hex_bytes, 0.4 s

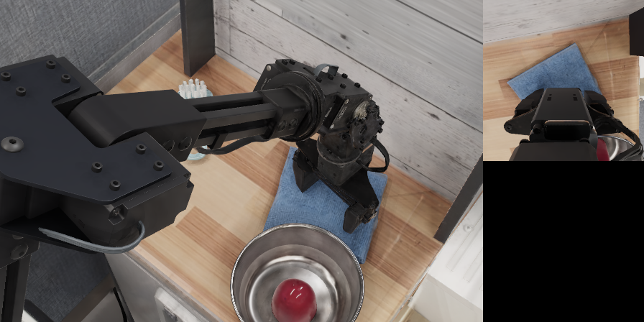R 87 570 313, 4 100 2, 66 -1 -75, 56. Camera 591, 0 85 53, 100 0 0

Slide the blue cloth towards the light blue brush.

80E7957D68098717E8000
